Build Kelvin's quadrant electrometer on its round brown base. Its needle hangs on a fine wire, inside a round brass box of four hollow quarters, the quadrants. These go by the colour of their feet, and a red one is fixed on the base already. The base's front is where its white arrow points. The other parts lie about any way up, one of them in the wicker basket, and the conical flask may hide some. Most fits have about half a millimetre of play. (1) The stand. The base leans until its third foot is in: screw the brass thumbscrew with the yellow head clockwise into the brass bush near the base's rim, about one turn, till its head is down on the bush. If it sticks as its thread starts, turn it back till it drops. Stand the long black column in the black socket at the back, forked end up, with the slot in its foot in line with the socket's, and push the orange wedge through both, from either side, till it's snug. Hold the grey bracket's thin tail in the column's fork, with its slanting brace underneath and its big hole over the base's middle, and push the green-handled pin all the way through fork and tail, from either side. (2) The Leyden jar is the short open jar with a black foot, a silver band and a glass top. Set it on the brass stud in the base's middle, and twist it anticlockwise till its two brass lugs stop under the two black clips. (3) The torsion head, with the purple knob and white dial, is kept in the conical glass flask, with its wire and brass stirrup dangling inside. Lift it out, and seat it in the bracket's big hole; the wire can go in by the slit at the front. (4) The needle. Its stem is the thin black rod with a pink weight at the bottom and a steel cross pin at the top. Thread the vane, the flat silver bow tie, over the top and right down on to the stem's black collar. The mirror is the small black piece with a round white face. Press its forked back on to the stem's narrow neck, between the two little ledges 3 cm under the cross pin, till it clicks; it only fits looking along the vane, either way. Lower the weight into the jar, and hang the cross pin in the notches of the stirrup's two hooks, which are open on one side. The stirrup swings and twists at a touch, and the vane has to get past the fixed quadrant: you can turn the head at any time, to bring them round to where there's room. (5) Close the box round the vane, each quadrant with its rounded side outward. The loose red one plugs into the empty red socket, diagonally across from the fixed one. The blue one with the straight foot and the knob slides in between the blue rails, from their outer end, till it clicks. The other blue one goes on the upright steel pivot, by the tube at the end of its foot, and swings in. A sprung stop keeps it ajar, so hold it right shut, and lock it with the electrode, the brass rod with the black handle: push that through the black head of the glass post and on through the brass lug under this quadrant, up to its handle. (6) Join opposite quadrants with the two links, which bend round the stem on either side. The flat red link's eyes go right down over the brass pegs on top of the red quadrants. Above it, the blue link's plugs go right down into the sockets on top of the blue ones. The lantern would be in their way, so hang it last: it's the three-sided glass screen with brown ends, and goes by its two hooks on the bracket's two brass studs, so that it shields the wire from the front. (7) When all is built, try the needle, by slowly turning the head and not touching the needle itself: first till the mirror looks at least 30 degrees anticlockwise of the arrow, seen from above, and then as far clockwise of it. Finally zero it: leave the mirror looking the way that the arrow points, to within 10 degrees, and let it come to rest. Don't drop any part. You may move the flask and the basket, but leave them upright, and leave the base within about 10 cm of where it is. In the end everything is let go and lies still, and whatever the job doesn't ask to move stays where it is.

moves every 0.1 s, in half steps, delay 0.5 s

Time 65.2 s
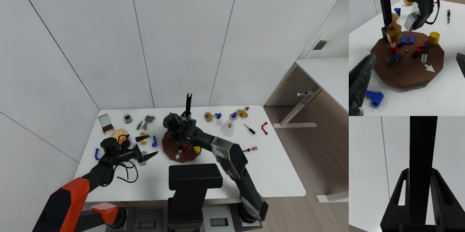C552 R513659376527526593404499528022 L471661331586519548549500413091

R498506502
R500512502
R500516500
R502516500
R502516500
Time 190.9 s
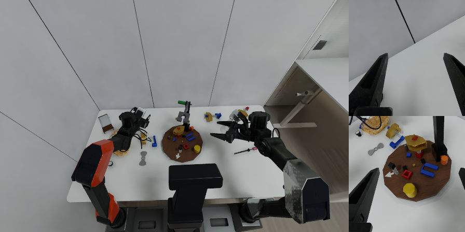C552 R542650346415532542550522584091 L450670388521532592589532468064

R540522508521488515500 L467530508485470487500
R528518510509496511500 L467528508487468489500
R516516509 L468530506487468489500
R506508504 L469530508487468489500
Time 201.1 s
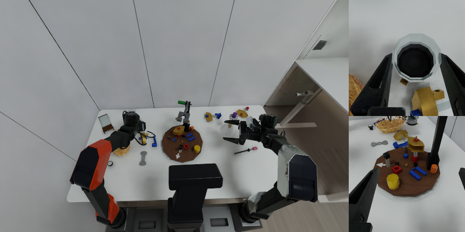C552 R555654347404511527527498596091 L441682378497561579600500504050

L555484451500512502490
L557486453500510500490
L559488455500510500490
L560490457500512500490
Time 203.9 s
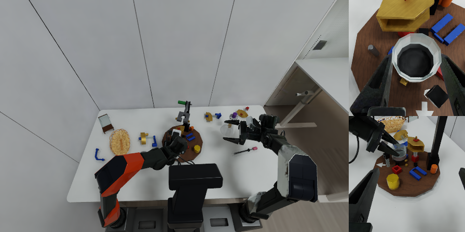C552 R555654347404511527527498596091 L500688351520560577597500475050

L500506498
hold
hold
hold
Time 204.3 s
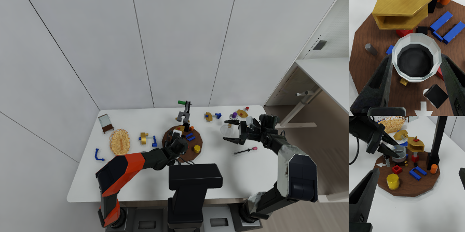C552 R555654347404511527527498596091 L500689351520560577597501474050

hold
L505500510
L511500519
L509500515
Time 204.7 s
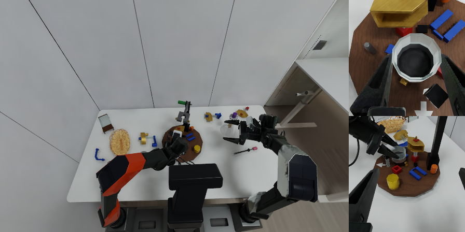C552 R555654347404511527527498596091 L500689350520561577597501474050

L507500512
L507500514
L509500515
L507502514
L507502514
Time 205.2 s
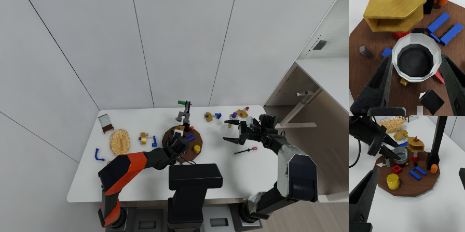C552 R555654347404511527527498596091 L502689351521560577596501474050

L507500514
L505500510
L502500506
hold
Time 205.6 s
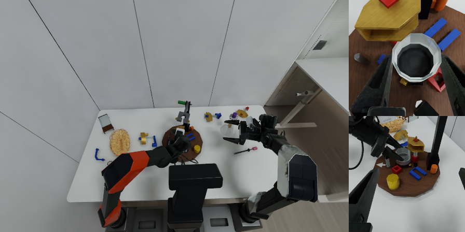C552 R555654347404511527527498596091 L504690354521560577597501474050

hold
L496500502
hold
hold
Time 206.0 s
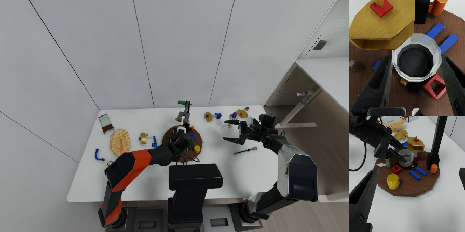C552 R555654347404511527527498596091 L506690356521560577597501474050

hold
hold
L500498502498500500490
L502498502
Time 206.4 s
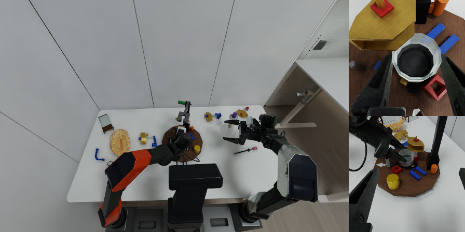C552 R555654347404511527527498596091 L506690356520560577597501474050

L502504502
L500512500
L500516500
L500518500
L500512500
L500506500
L500502500
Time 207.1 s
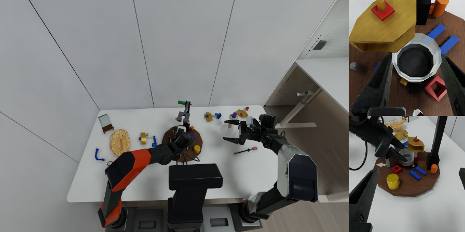C552 R555654347404511527527498596091 L506690356520561577597501474050

hold
L500506500
L500508500
L500508498
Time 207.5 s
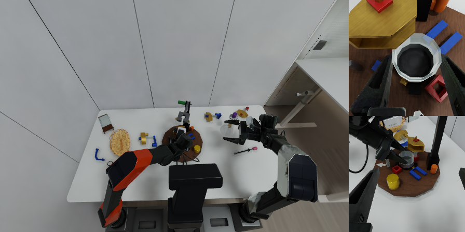C552 R555654347404511527527498596091 L506692356520561577597501474050

L500506498
L500508498
L500508498
L500508498
L500506498
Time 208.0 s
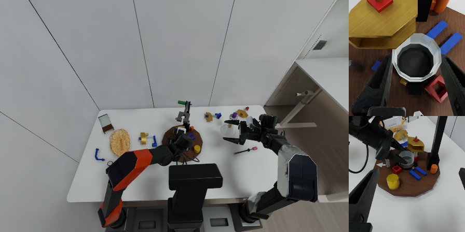C552 R555654347404511527527498596091 L506692356520561577597501474050

L500506500
L500506500
L500506500
L500506500
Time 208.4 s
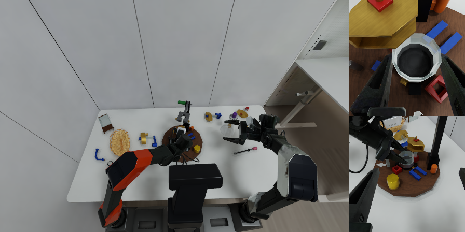C552 R555654347404511527527498596091 L506692356520560577597500474050

L500506500
L500506500
L500506500
L500504500
L500504500
L500504500
L500504500
hold
L502496498
L504488496
L502478496
L500472498
L500474500
L498476500
L498478500
L498478500
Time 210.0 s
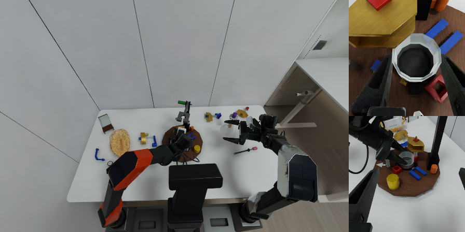C552 R555654347404511527527498596091 L506692356520562576597501474050

L498478500
L498478500
L500480498
L502484500
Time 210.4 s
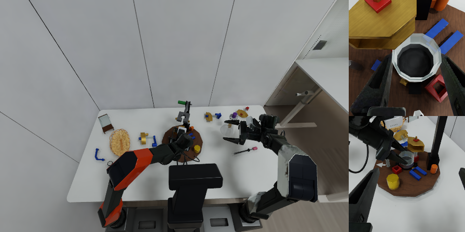C552 R555654347404511527527498596091 L506692356519563576596502474050

L502492500
hold
hold
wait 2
L500502500
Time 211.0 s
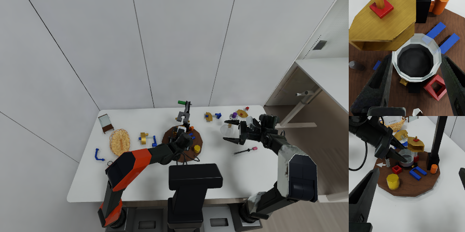C552 R555654347404511527527498596091 L506690356520562576597501474050

L500504500
L498508502
L496512506
L496512504
L498514502
L498516502
L498514502
L498510502
L498508502
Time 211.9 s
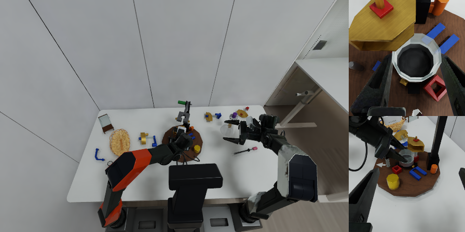C552 R555654347404511527527498596091 L506690356520561577597500474050

L500508502
L500508502
L498506502
L500504502
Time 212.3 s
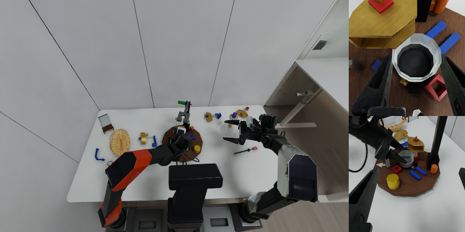C552 R555654347404511527527498596091 L506691356521561577597500474050

hold
hold
hold
hold
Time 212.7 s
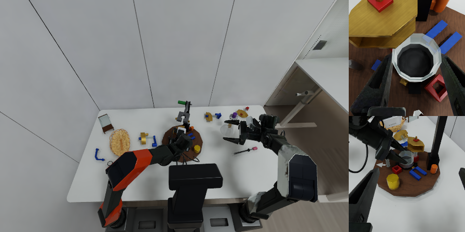C552 R555654347404511527527498596091 L506692356520561577597501474050

hold
L500502498500490500490
L502502496500480500490
L504502496502478500490
L504504496500478502490
L504502498500478502490
L502502498500478502490
L502502498500478500490
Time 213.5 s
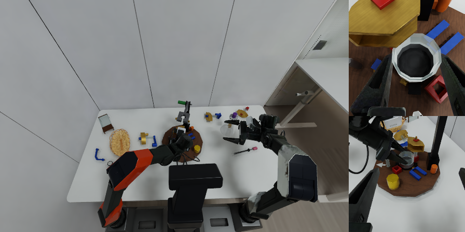C552 R555654347404511527527498596091 L506692356517561577598500479050

L504502498498478502490
L502502498498478502490
L502502498500478502490
L502502498500478502490
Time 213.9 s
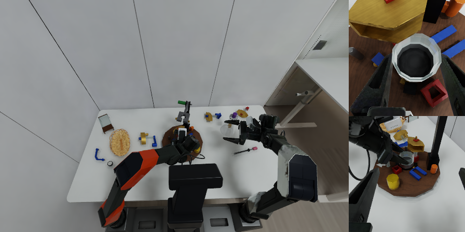C552 R555654347404511527527498596091 L505692356504561579600500496050

L504502498500478502490
L504502498500478502490
L502502498500478502490
L502504500500484500490
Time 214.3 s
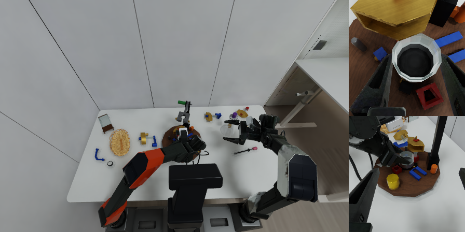C552 R555654347404511527527498596091 L505692356491561579599499512050

L502502500502494500490
hold
hold
hold
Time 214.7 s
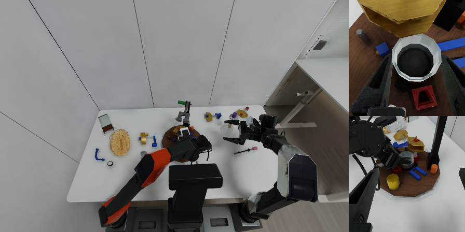C552 R555654347404511527527498596091 L505692356478561576596500528050

hold
L502502500500498498514
L502502500500498498512
L502498494500502502510
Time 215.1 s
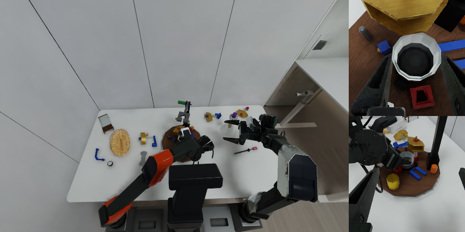C552 R555654347404511527527498596091 L505692356474561575595501531050

L503488486500504506500
L505478478506504506500
L510472472510504505500
L512470465516504507500
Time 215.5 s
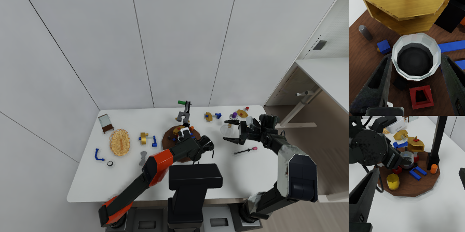C552 R555654347404511527527498596091 L505693356474561575595500533056

L512460461524502509500
L510474470514502507500
L507492486
hold
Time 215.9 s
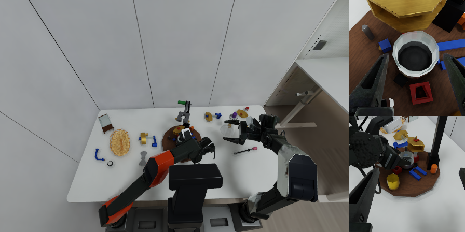C552 R555654347404511527527498596091 L506691354473558577595501532061

hold
L496498500
L496498500
hold
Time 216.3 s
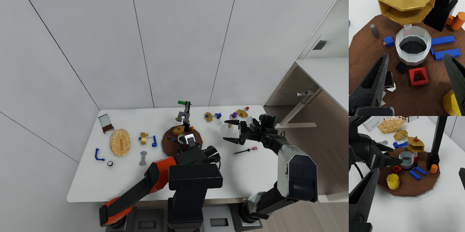C552 R555654347404511527527498596091 L508685348472548583595501531061

hold
hold
hold
hold
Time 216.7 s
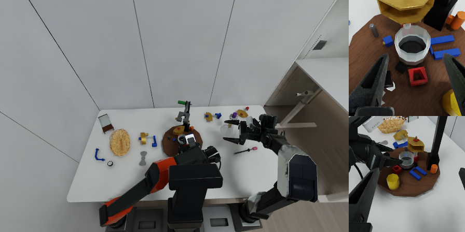C552 R555654347404511527527498596091 L508685348472548583595501531061

R525508517498510498477
R548514533496522494477
R558516541494526494487
R562514542494526494476
R566516546494526494478
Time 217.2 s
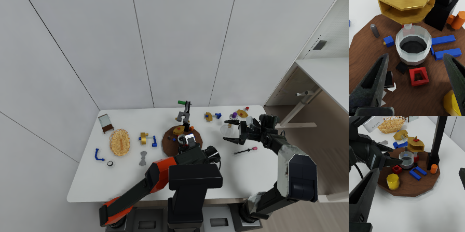C552 R555654347404511527527498596091 L508686348472548583595501531061

R564516544494526494488
R564518544494526494491
R566518544494526494492
R562516542494524496500
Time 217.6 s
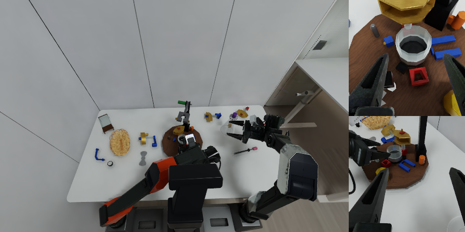C552 R562656352409515538538500592064 L508686348472548583595501531061

R554518539494522496500
R544516537496520496500
R534514532496518498500
R527512526496514498500
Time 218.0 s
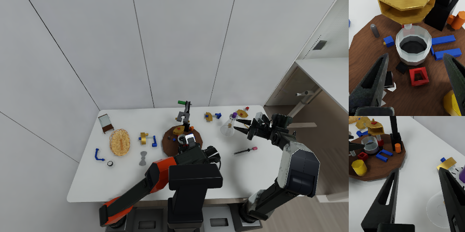C552 R574659360417520552553500585043 L508685348472548583595501531061

R517510515496508498500
R503508512
R493506514
R487508511
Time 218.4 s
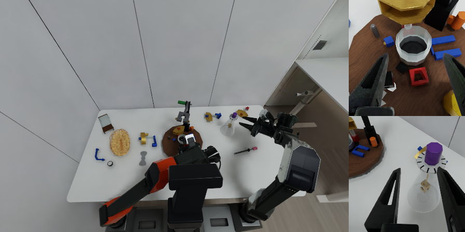C552 R583661366425524562564501577041 L508685348472548583595501531061

R483510511
R483510509
R485508511
R487508509
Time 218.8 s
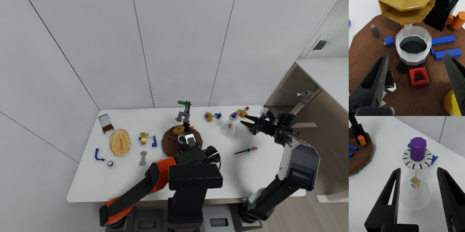C552 R586663370430526566569500572041 L508685348472548583595501531061

R490506505
R494506502
R496504500
R496504500
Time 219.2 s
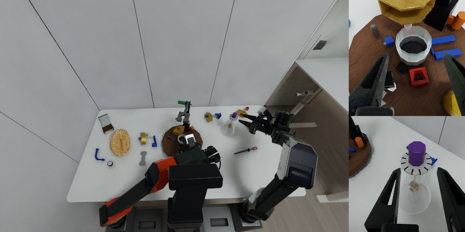C552 R584664372430526567569500572041 L508685348472548583595501531061

hold
hold
hold
hold
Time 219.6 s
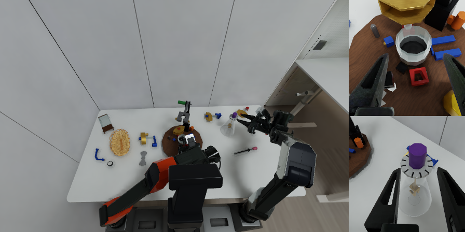C552 R583664373430526566569500572041 L508685348472548583595501531061

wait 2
R491504510
R483506517500502500500
R479508519500502498500
R479508513
R483506511
R487506509
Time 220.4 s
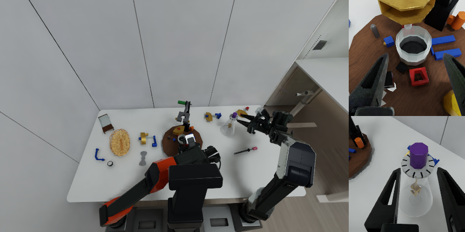C552 R582665374430526566569501572041 L508685348472548583595501531061

R490506507
R489504509
R489502509
R489502509
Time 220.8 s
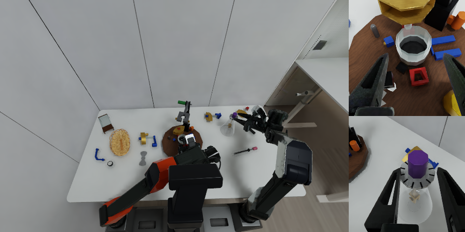C552 R580666377431527568570500571041 L508685348472548583595501531061

R494500506
R498498504
R500496502502500500460
R502496502502502500460
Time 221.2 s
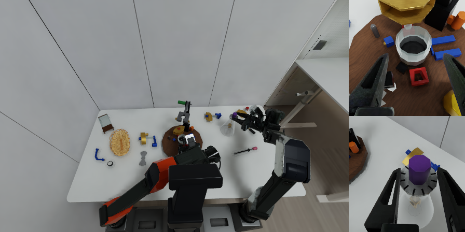C552 R577667378431527567570501571041 L508685348472548583595501531061

R500498500502500500474
R500498500502500500479
R500498500502500500479
R500498500500500500479
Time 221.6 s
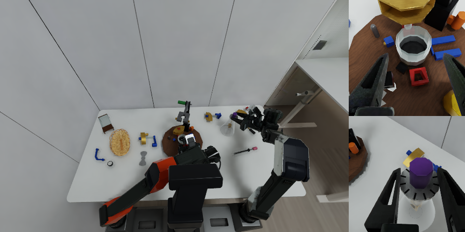C552 R576667379431527567570501571033 L508685348472548583595501531061

hold
hold
hold
hold
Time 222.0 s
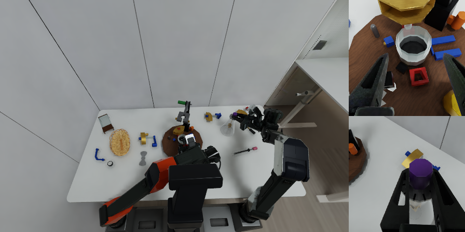C552 R576667379431526568570500571022 L508685348472548583595501531061

R500482500 L490496503490508493500
R500464498 L479492509479516487500
R500452498 L464478504481520481500
R502446500506500498490 L462478496485524481500
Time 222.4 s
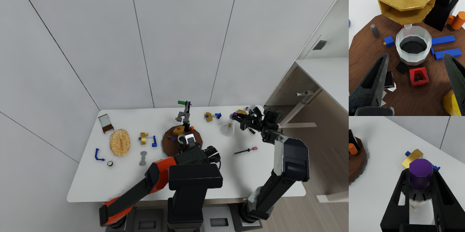C552 R576667379431526568570500571022 L508685348472548583595501531061

R502446500506500498490 L457486482489528483500
R502448500 L455488477491528483500
R502442498 L445472481489526481518
R500434498 L439458487487524479518
R500430498506500498490 L437442486491524477522
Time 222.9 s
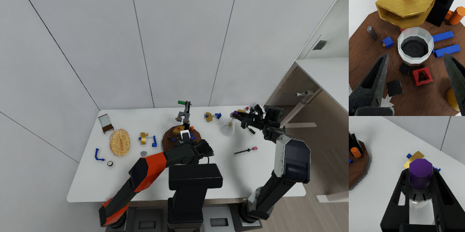C552 R576662379431528567570502571022 L505684349488560579598497518061

R502428498506500498490 L439438483493524478514
R502432498 L447440485499524476507
R504434500 L455444489503524476500
R504458500 L464448502509524476500
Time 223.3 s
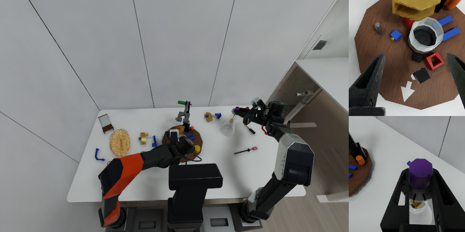C552 R576654379431528567570502571022 L498681344512567573599486497074

R504482502 L471448514513522477500
R504498500 L473448517519520479500
R504500500 L473448515521520479500
R504498500 L472446506523520481500
